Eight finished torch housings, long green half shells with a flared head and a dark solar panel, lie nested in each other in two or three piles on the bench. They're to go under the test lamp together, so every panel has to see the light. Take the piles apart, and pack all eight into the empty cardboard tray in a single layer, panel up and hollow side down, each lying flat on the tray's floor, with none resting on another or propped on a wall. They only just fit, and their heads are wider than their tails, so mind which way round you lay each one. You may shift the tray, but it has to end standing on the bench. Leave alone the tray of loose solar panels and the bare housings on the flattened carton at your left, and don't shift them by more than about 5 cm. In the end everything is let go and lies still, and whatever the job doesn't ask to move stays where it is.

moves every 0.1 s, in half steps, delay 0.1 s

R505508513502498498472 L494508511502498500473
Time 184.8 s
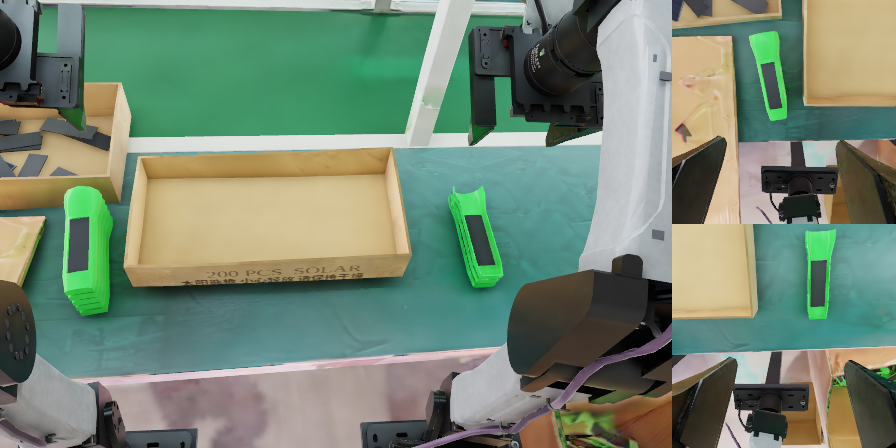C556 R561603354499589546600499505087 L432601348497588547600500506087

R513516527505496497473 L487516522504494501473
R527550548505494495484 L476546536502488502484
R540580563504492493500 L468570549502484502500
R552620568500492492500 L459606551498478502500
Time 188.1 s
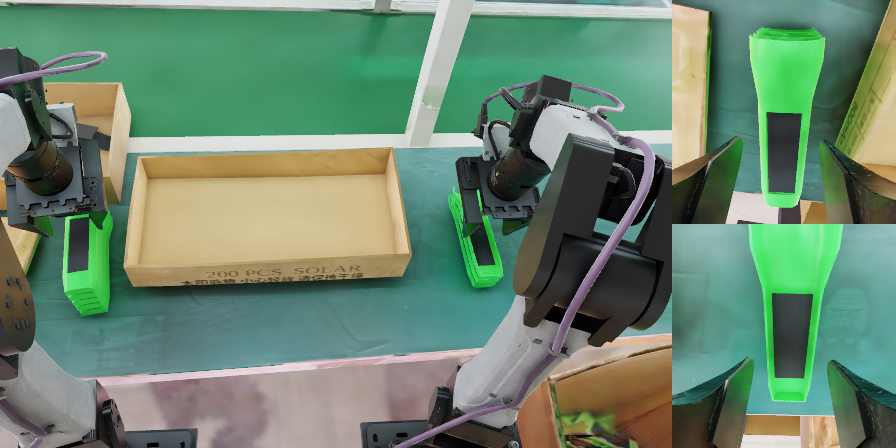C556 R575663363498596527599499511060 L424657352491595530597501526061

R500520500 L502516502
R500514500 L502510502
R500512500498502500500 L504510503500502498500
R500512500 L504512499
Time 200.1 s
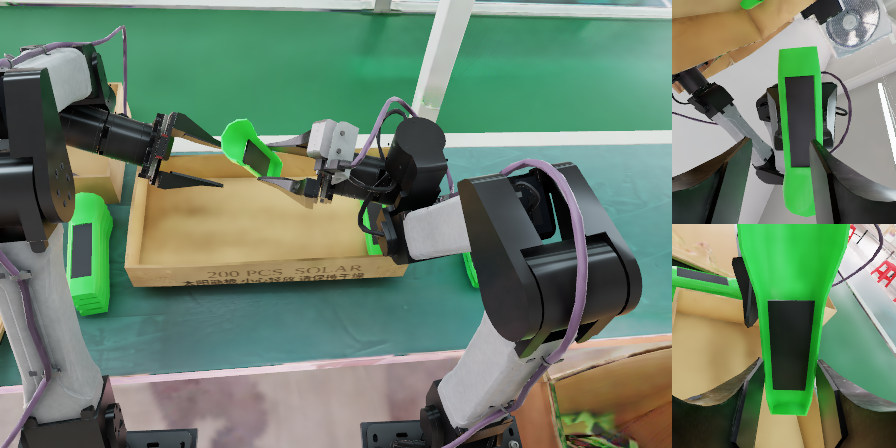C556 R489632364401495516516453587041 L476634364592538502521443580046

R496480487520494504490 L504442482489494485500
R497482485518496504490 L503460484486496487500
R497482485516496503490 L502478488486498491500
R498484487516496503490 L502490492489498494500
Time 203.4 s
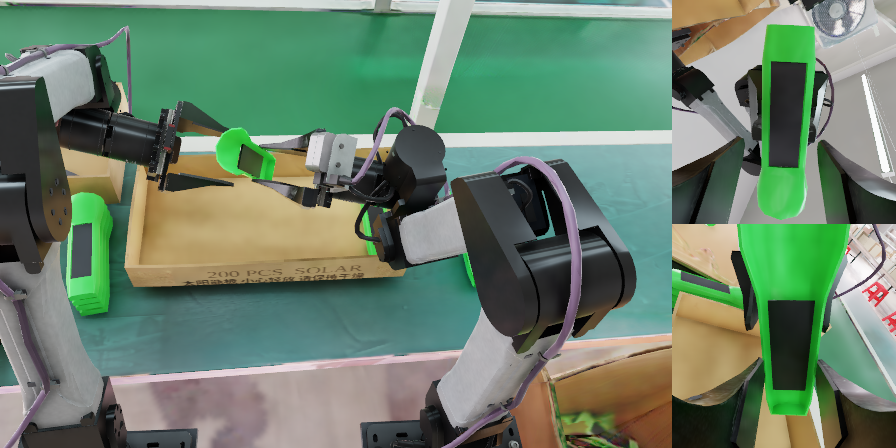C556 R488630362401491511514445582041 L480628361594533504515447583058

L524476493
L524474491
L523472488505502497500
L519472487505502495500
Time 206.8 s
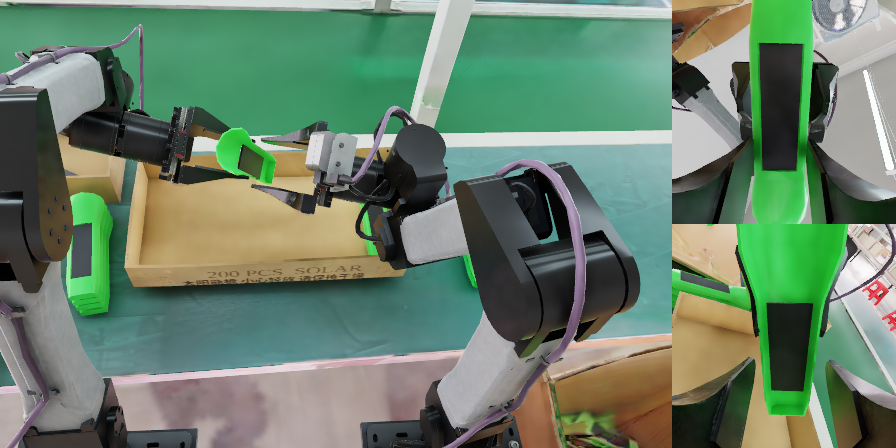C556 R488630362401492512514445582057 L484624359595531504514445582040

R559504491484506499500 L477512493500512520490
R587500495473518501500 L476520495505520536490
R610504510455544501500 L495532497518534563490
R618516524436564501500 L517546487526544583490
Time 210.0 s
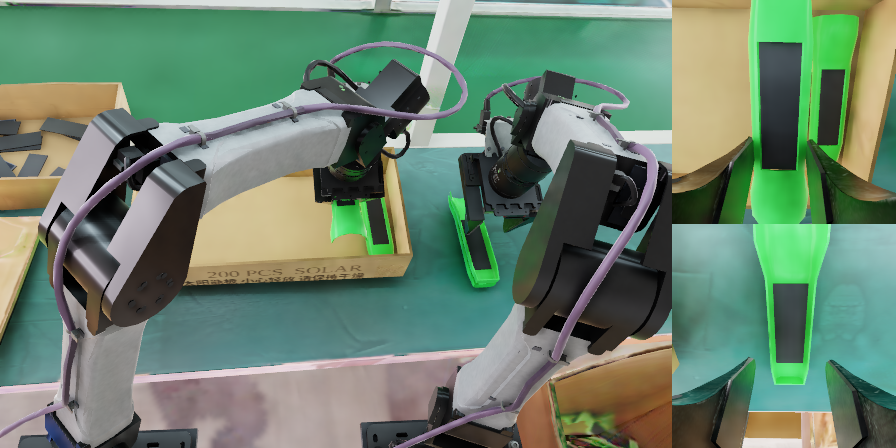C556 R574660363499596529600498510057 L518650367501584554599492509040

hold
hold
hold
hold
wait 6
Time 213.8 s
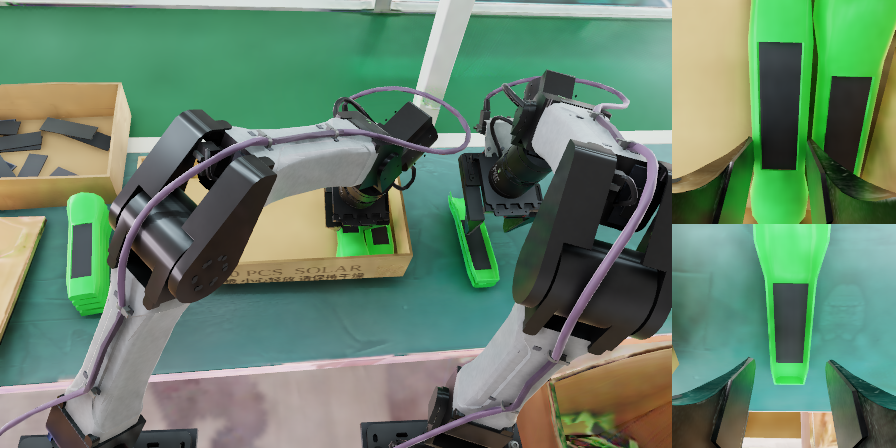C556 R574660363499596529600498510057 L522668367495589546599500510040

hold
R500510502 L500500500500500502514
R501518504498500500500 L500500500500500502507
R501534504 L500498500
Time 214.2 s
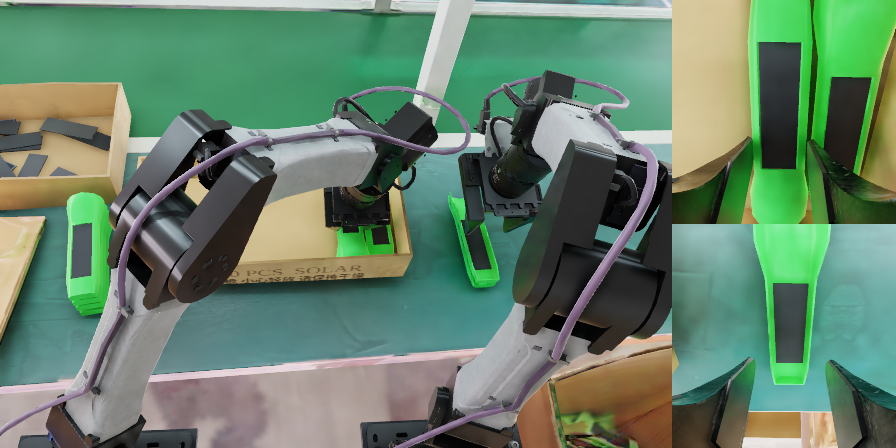C556 R574661363499596528600499510057 L522668367495589546599500510046

R501548506498500500500 L498494500
R501550504498500500500 L496486499502500500500
R498552500 L495480497502500498500
R497544493498500502500 L495470497505500497500
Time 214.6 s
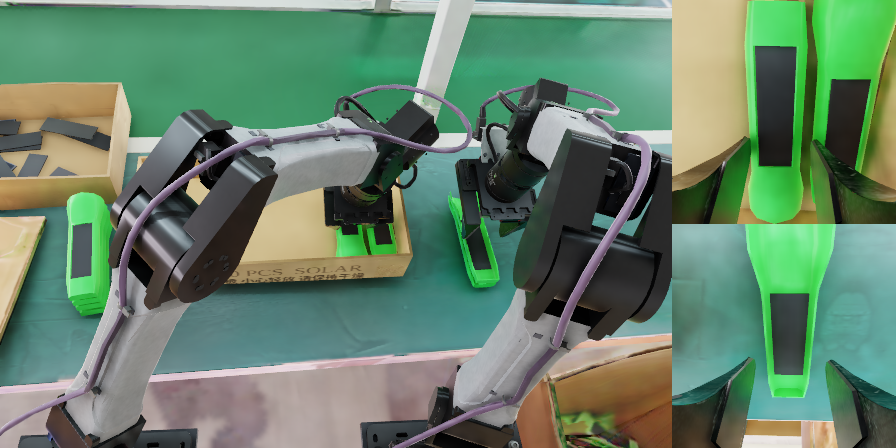C556 R575666364498597526600499510057 L523668368495588547599500510047

R497536493 L496456497505502495500
R497526495 L483422494510504490500
R497520495 L471386494515506487500
R497518493 L419370488515506487500
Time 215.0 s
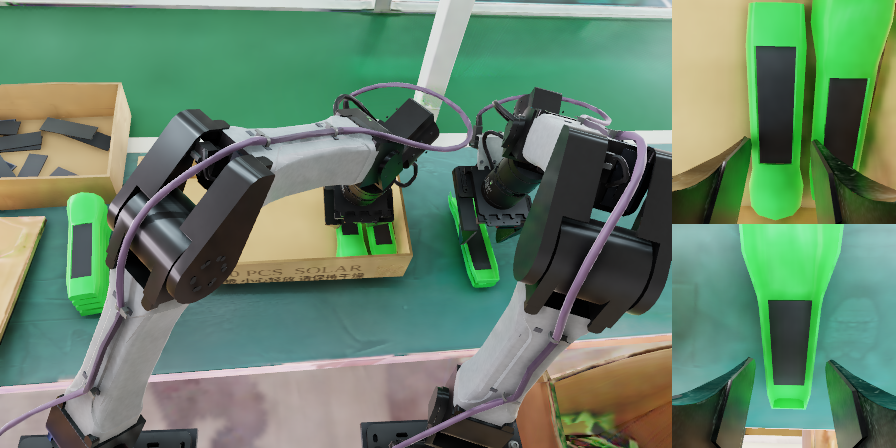C556 R575669364498597525600500510057 L523665367497588548599498510047

R497516493 L375376485512508492500
R498518491 L326418481502506502500
R498518491 L310450480494504507500
R498514491 L309482466487506512500
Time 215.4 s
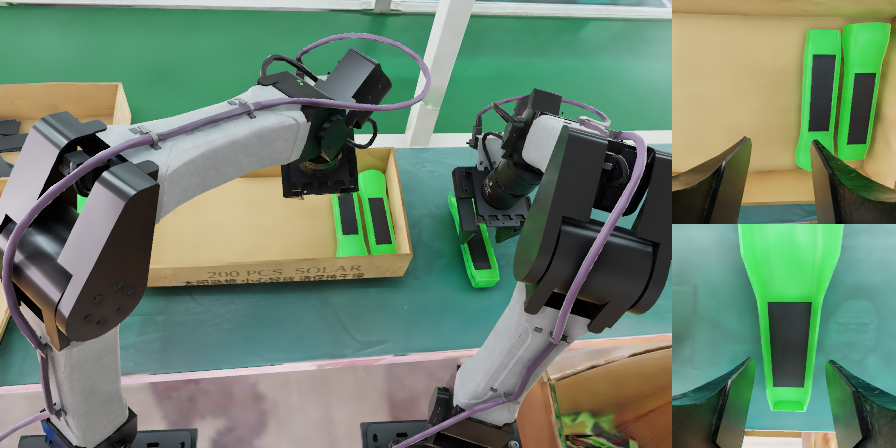C556 R575670363498597526600500510057 L505647367502584554599491510047

R500506498 L314498452483508513500
L316506442479510514500
L319510437477510512500
L324514434476508509500
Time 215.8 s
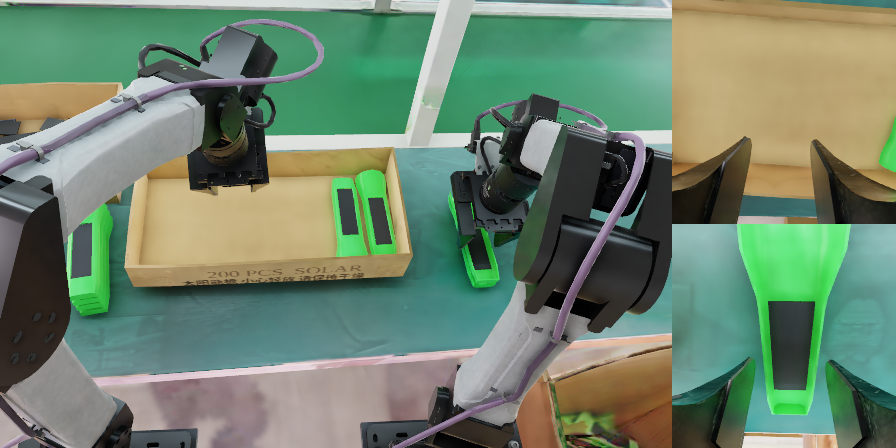C556 R574671363498597525600500510057 L475646364495587549599497515047

L327518428474508507500
L335518430477506503500
L338518433478502500500
L363520442482500496500
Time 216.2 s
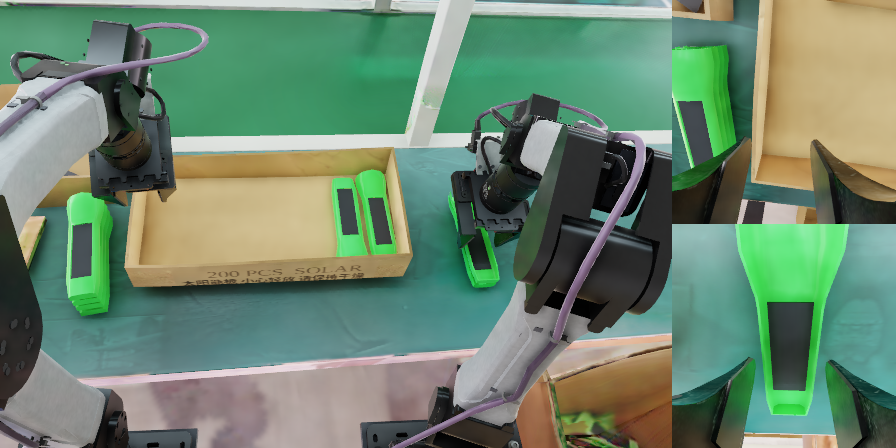C556 R575671363498597526600500510057 L444648359489591540598502522047

L387522453485500495500
L435528460487502493500
L466534467487504493500
L491524474491506494500
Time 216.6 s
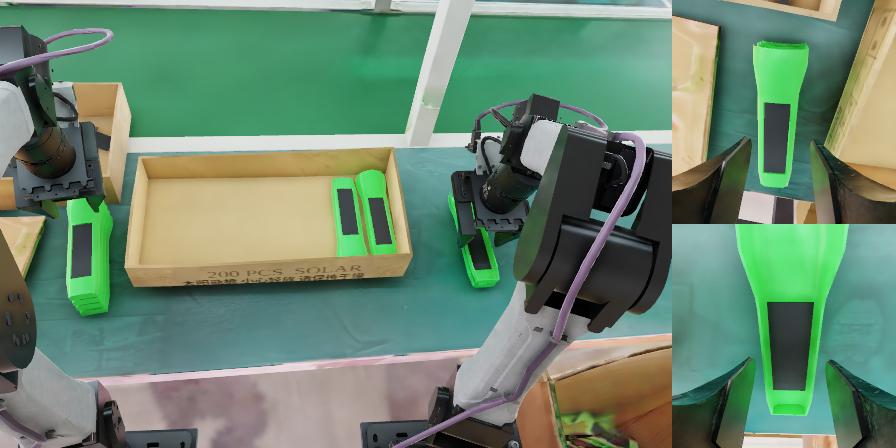C556 R575671363498597526600500510057 L425650355487593535596503528047

L500518478493506494500
L502516478493504494500
L502516478493504494500
L502514478495504495500
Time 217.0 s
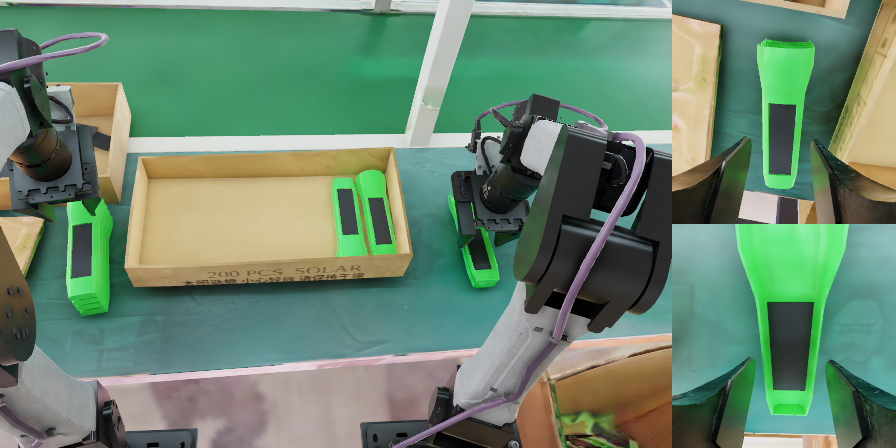C556 R575671363498597526600500510057 L424651354488593534596503527047

L502514478495504495500
L502510482495502495500
L502502490
L503498495
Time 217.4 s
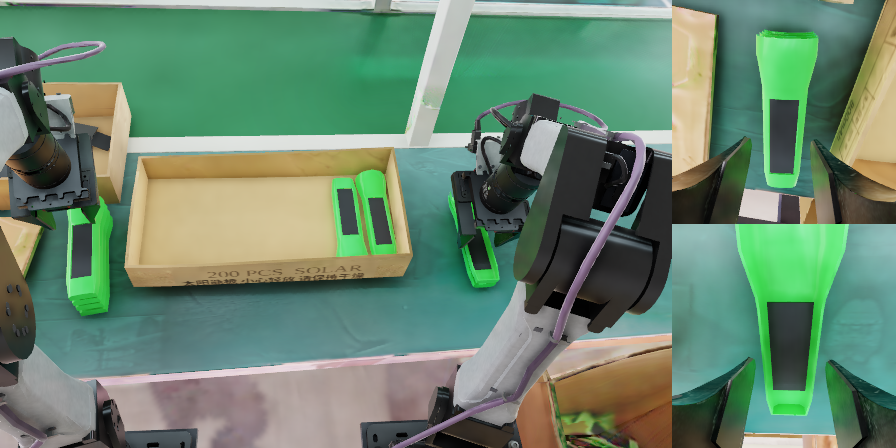C556 R575671363498597526600500510057 L424653352490594532596502526047

L503498495
L501498494
L501498494
L501498496
L501498496
hold
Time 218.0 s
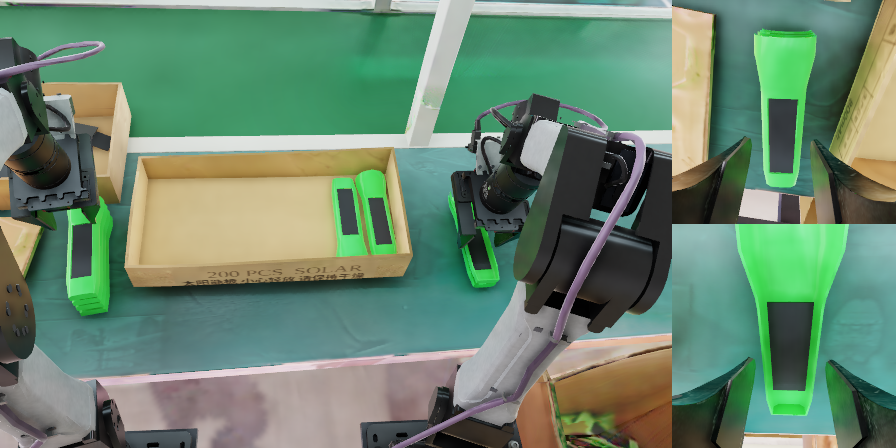C556 R575671363498597526600500510057 L425653352491594532597501526047

hold
hold
hold
L500506502502500500514
L499516504502500500514
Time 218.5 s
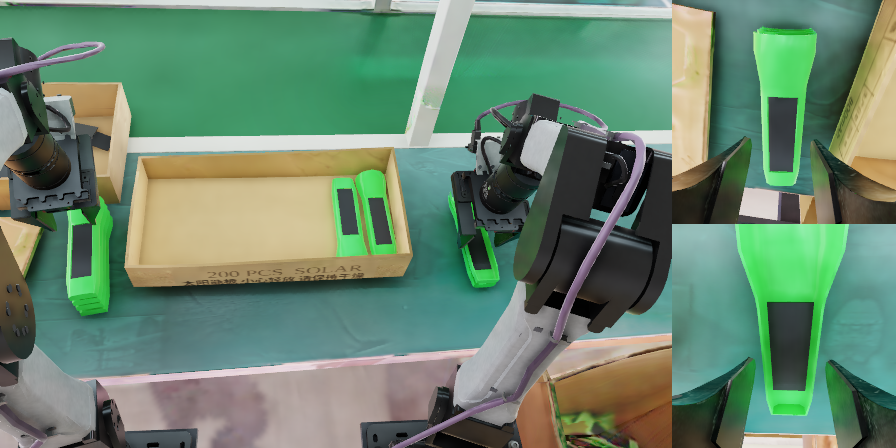C556 R575671363498597526600500510057 L425653352491595531597501526049

L499530504500500500509
L498536508
L495536515506500501500
L494526517506500501500
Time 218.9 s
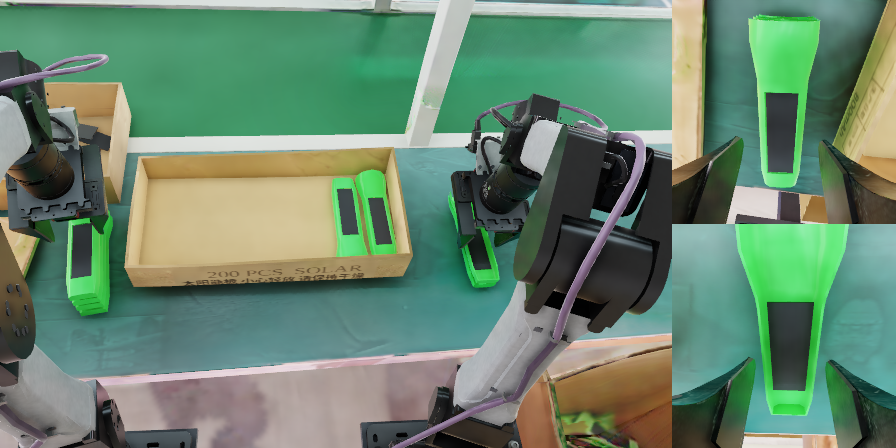C556 R575671363498597526600500510057 L425657350492595529597501526060

L494524519506500501500
L494524519
L497530516
L497530514
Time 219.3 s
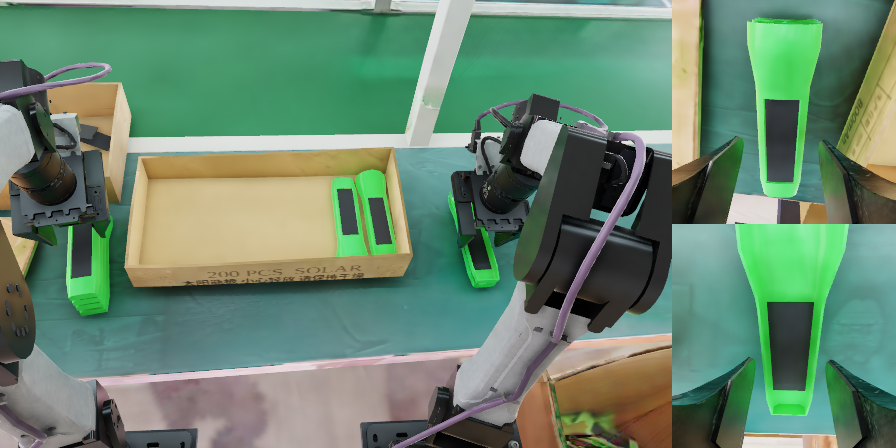C556 R575671363498597526600500510057 L425659350491595530597501526060

L497526516
L497524514
L498526512500500500500
L498524512
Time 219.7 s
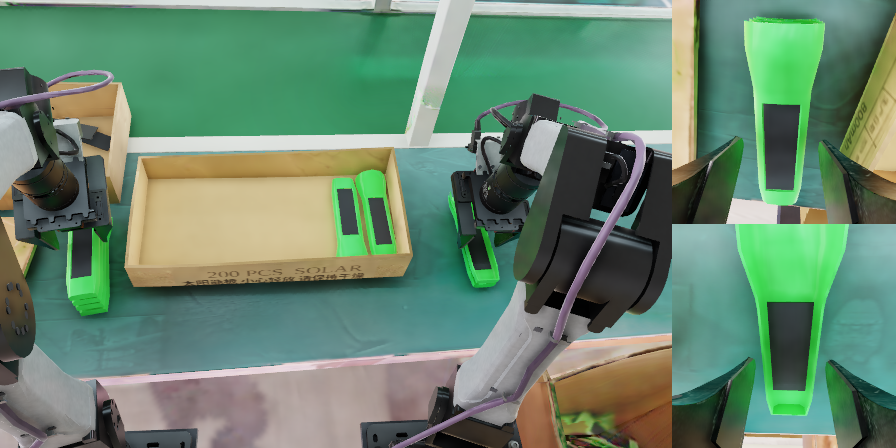C556 R575671363498597526600500510057 L425661350491595530597501526060

L498518512
L498516512
L498514512
L498514512
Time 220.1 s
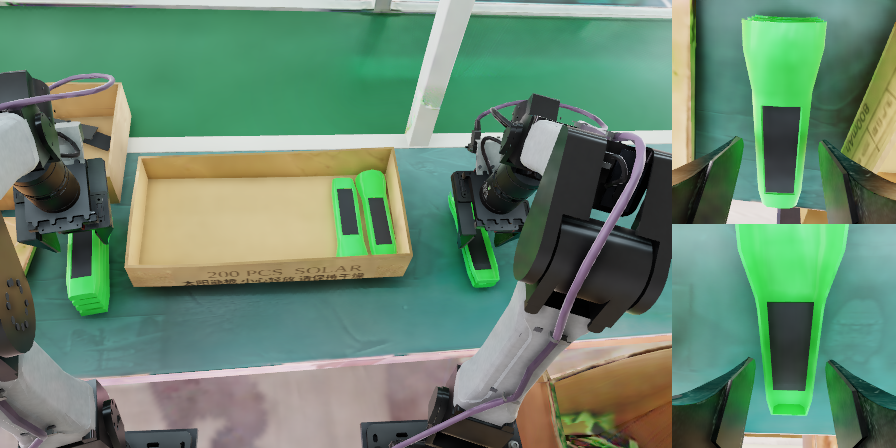C556 R575671363498597526600500510057 L425662349491595529597501526060

L498514512
L498512510
L498508508
L499502504
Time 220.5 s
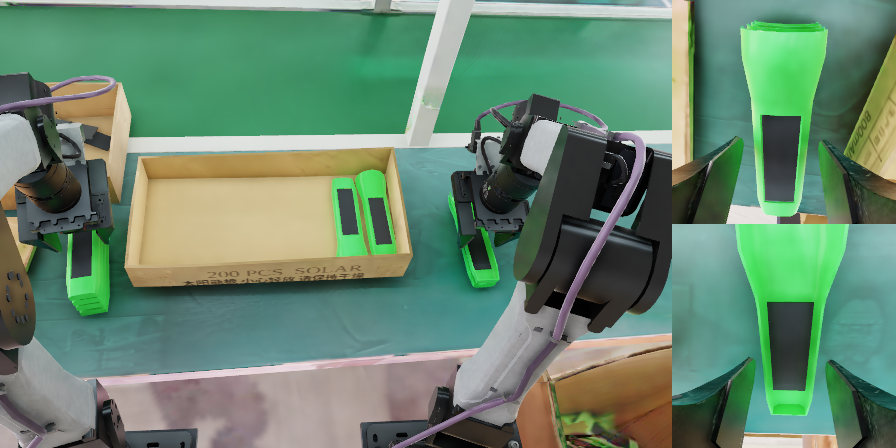C556 R575671363498597526600500510057 L425664350491595529597501526060

hold
hold
hold
hold
L500500500500500500469
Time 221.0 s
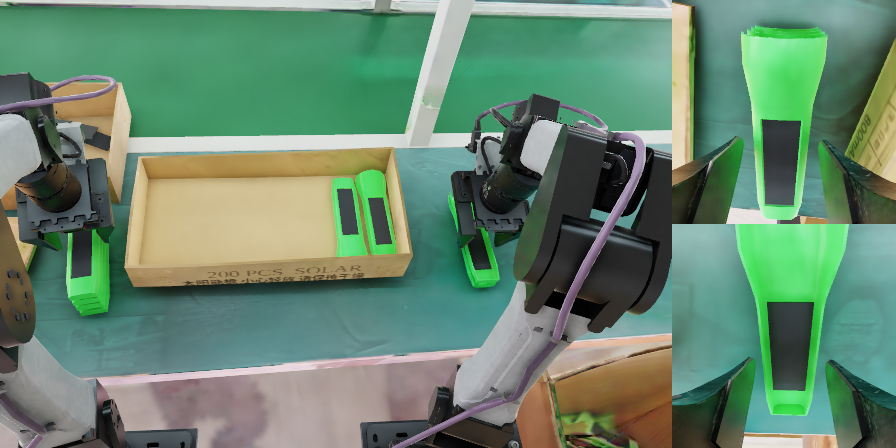C556 R575671363498597526600500510057 L425664351491595530597501526060

L500500500500500500469
L500500500500500500480
L500500500500500500489
L500500500500500500489
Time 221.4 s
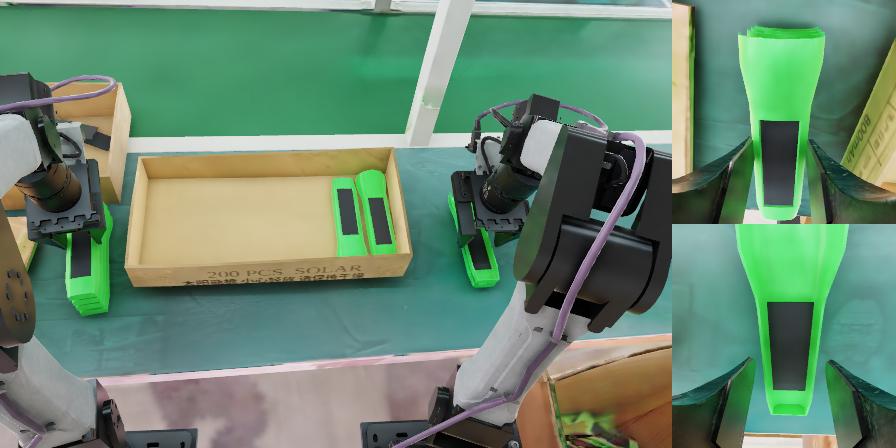C556 R575671363498597526600500510057 L425664351491595530597501526040

L500500500500500500489
L503496496
L504492493496500499490
L505480487494500499490
L506470481492500498490
L510434480490498498490
L512400480492496498490
L544372493502496500490
L579366493507498504490
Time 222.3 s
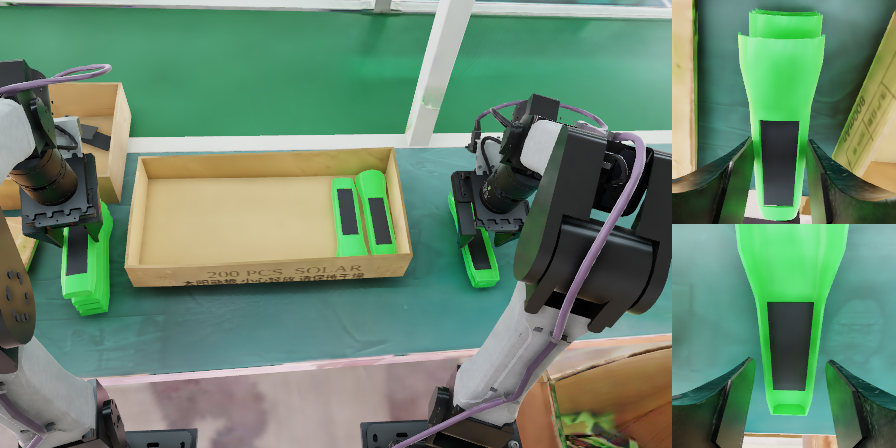C556 R575671363498597526600500510057 L426658350492596526596500527040

L622390504510502502490
L640416516510502502490
L643444529510500502490
L641458539512498502490
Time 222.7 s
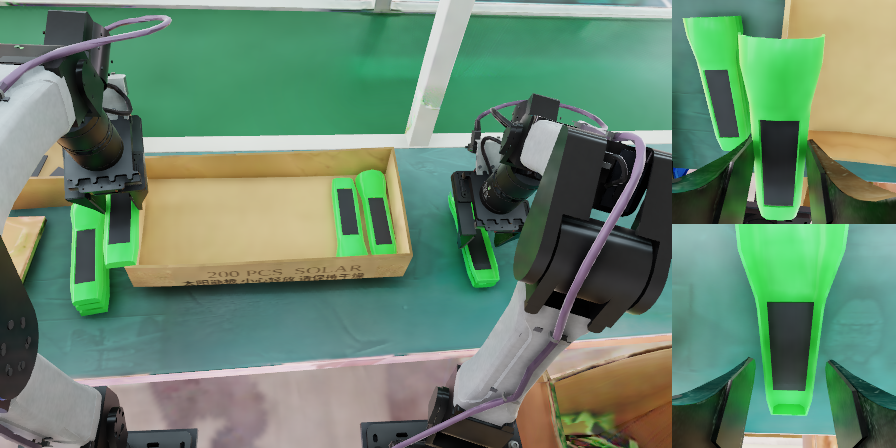C556 R575671363498597526600500510057 L446643354496594533598498518040

L639472548512496500490
L638484554510494500490
L639490559513492498490
L640492563515492497490
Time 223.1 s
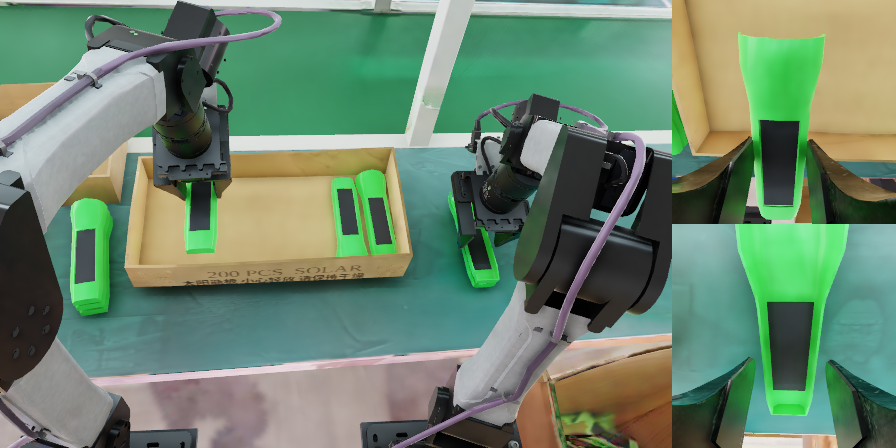C556 R575671363498597526600500510057 L472642360499594535599497512040

L640498563517492497490
L640502565517494495490
L621510557515494497490
L600514549513494498490
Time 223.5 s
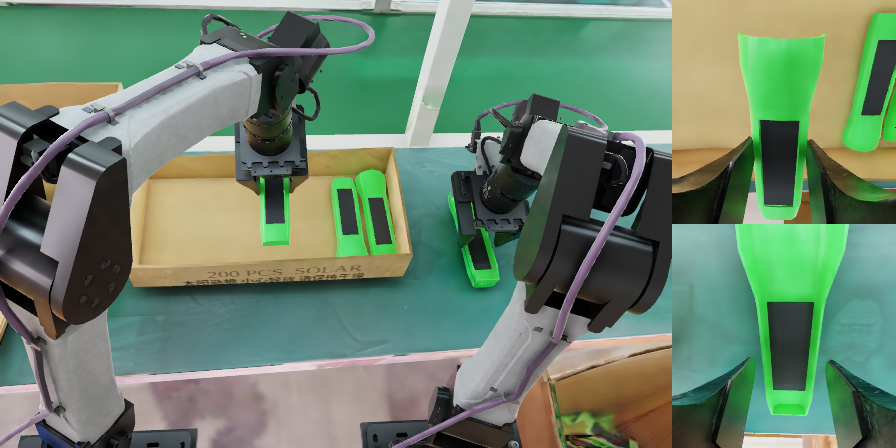C556 R575671363498597526600500510057 L495646366501593537599495509040

L564512537510494500490
L539506528510496502490
L518494522510496502490
L510484520512496500490
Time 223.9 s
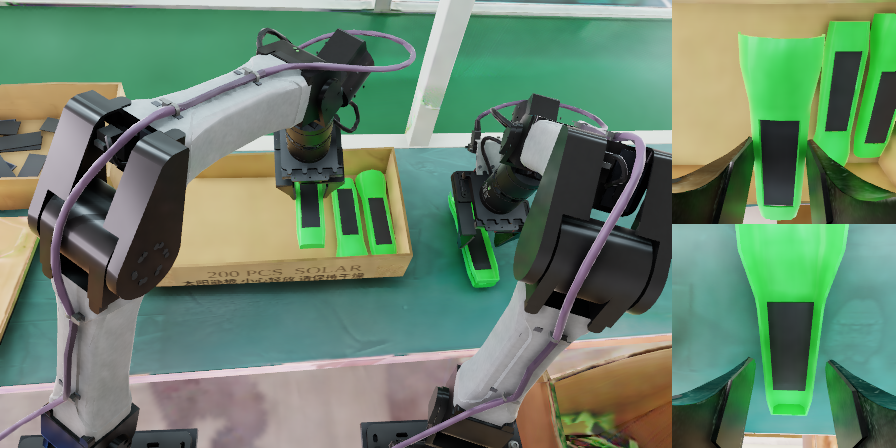C556 R575671363498597526600500510057 L505652369502593536599495509040

L510480520512496500490
L508478520512496500490
L509480518510498500490
L509480518510498502490
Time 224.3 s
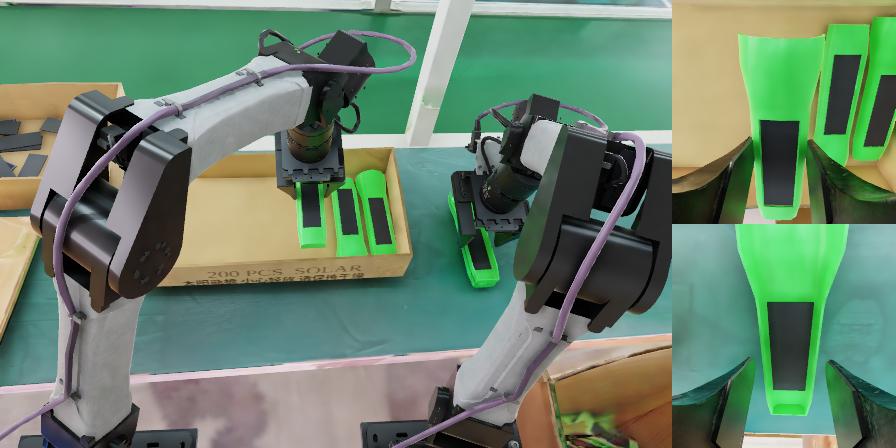C556 R575671363498597526600500510057 L505652370501593537599495510040

L507482516508498502490
L504490509506498501490
hold
L496504499
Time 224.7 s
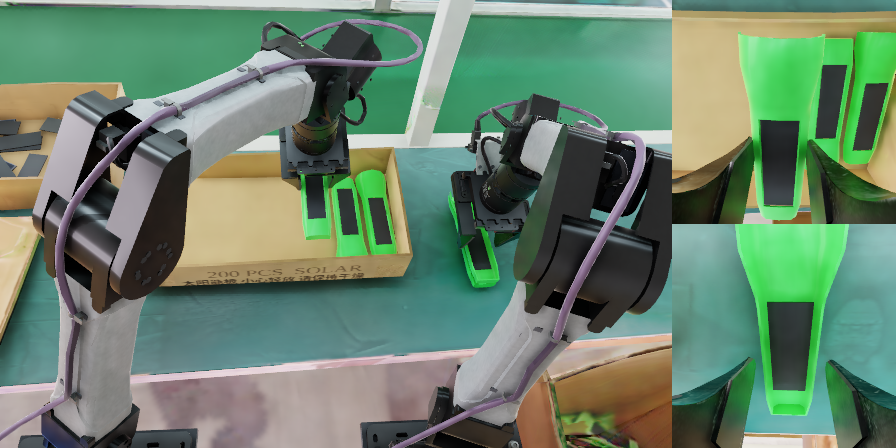C556 R575671363498597526600500510057 L507649372501591542599494510040

L498504498
L498504498
L498504498
L500504498
L500504498
L498504498
hold
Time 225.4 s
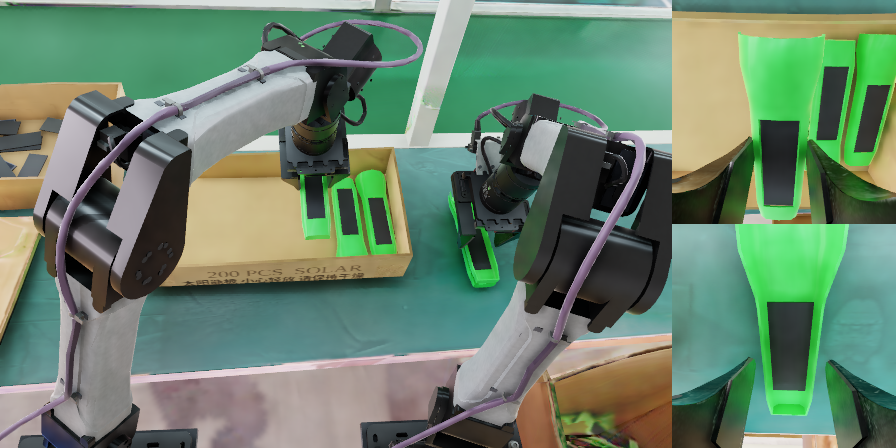C556 R575671363498597526600500510057 L507649372500591542599495510040

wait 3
L505516495
L510532492496500497490
L510554490491500502490
L510566492487500504490
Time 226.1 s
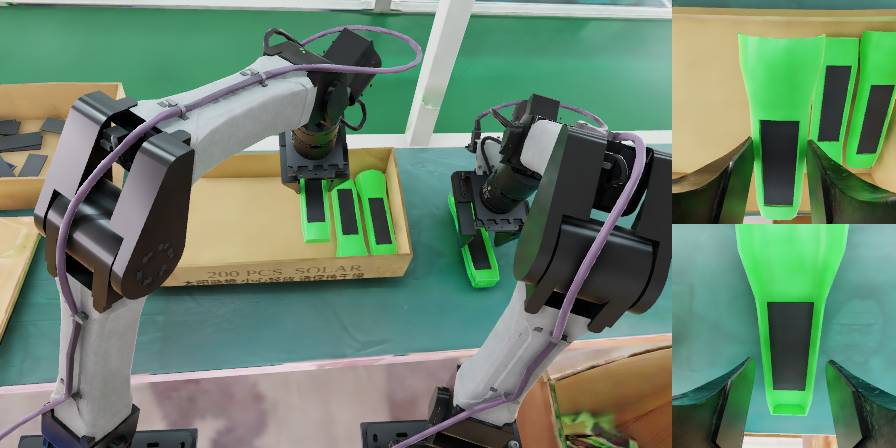C556 R575671363498597526600500510057 L507652371500591541599495511040

L509554494489500504490
L504550499491500502490
L504540503494500501490
L505538507494500501490
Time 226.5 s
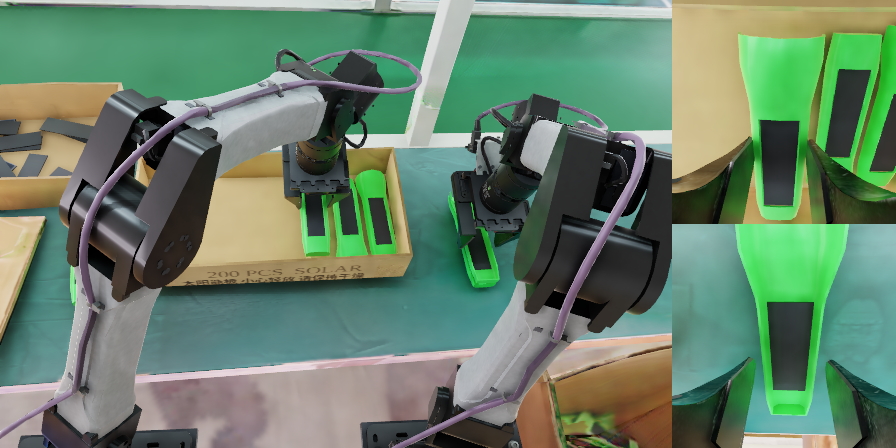C556 R575671363498597526600500510057 L507660371497593536599499511040

L503540505494500501490
L501532504
L503522505496500499490
L501514504
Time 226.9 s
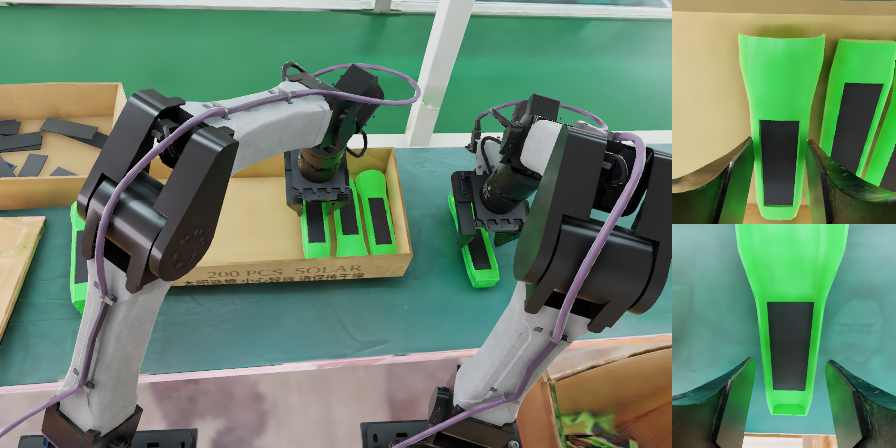C556 R575671363498597526600500510057 L508666372496594534599501511040

L506514501
L512510500
L514504503
L518500504
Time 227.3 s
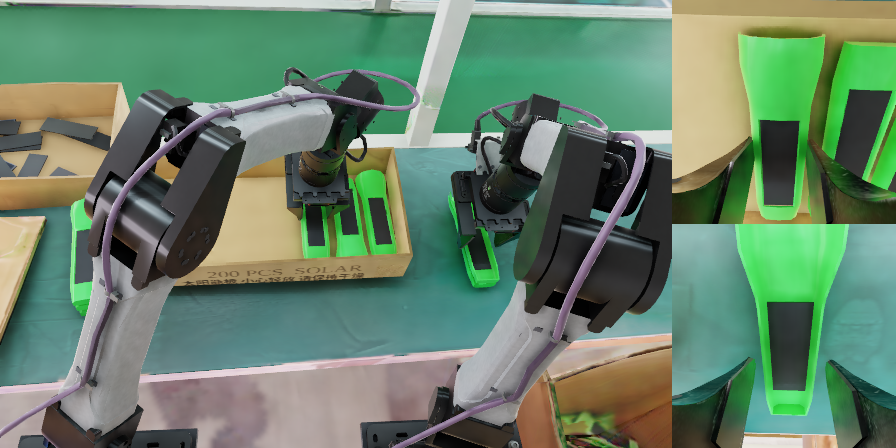C556 R575671363498597526600500510057 L508669372494594532599502511040

L523496507
L521496506
L517494506
L512494502
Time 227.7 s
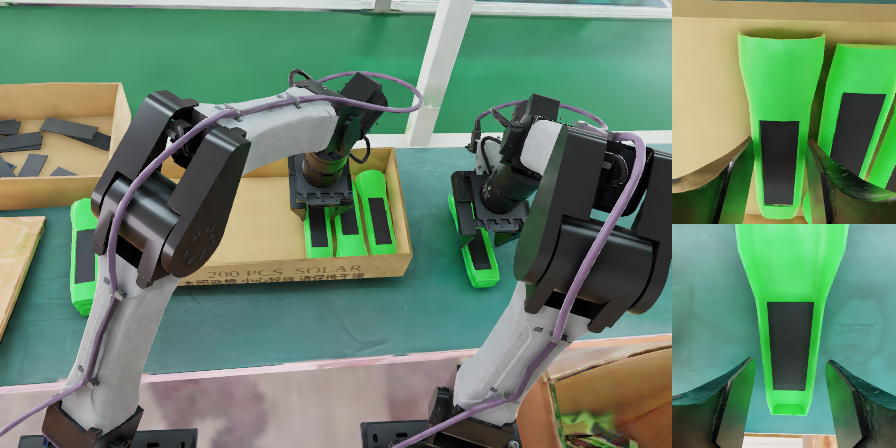C556 R575671363498597526600500510057 L509669372495594533599502512040

L512494502
L512494502
L512494502
L510494502
L506494499
